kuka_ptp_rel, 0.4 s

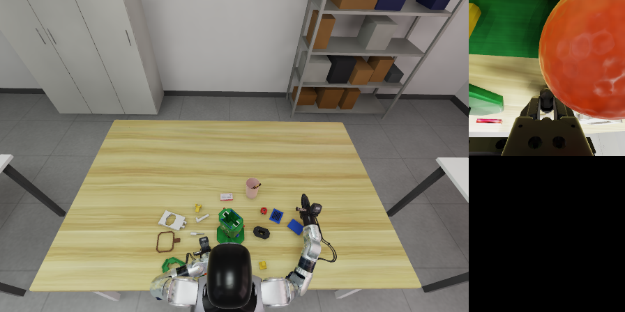R joints -17 -34 -34 -4 49 34 14, 375 -320 261, 100 1 9, -4 94 34, 0. L joints -17 40 -60 -24 -79 3 81, 235 116 16, 62 19 -76, -30 95 0, 15. Camera -130 5 1116, 65 -2 -76, 0 -100 3

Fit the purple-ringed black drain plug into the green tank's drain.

R: PTP_REL {A1 0.25, A2 -2.95, A3 3.58, A4 0.50, A5 -2.57, A6 -0.20, A7 3.14}
R: GRIP(41.7)
L: PTP_REL {A1 -0.87, A2 0.96, A3 1.05, A4 -3.55, A5 -1.85, A6 1.25, A7 2.94}
L: GRIP(0.0)
